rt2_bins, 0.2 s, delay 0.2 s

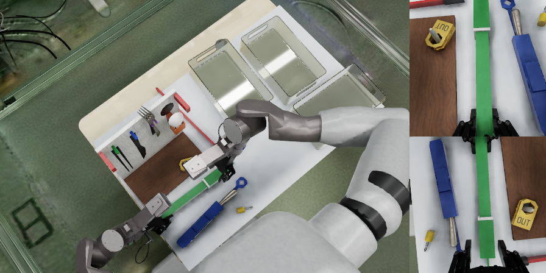R 279 -155 84, -4 32 -95, 99 -11 -8, 41. L 290 30 19, -4 -64 -76, -100 5 1, 23. Camera 109 34 1206, 23 -20 -95, -64 -77 0

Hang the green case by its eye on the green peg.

0 127 133 138 151 135 114 104 129 128 128 128 128 128 255
